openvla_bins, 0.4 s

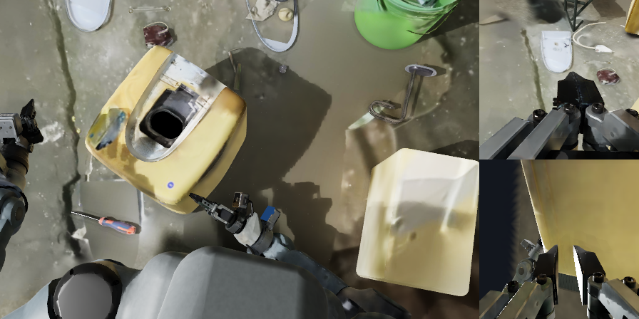R -120 93 1170, -78 -54 -32, -37 -2 93, 15. L -483 -133 1061, -3 -80 60, 100 -3 0, 0. Camera 1443, 0 -21 -98

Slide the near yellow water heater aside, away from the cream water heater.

162 113 131 129 132 150 38 128 128 128 128 128 128 0
